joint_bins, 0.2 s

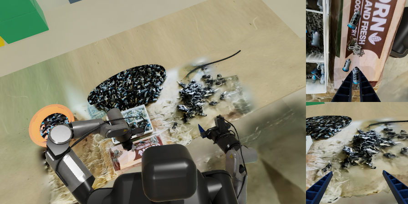R joints 18 -21 -32 -142 122 -70 71, 342 -308 139, 78 24 -57, 26 -96 -4, 101. L joints -95 61 -99 -113 -78 -64 -91, 272 154 58, -19 -3 -98, -89 -42 18, 11. Camera 13 6 1215, 41 -2 -91, -10 -99 -2

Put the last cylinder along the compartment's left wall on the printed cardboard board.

128 128 128 128 128 128 128 255 135 129 119 110 108 141 110 0
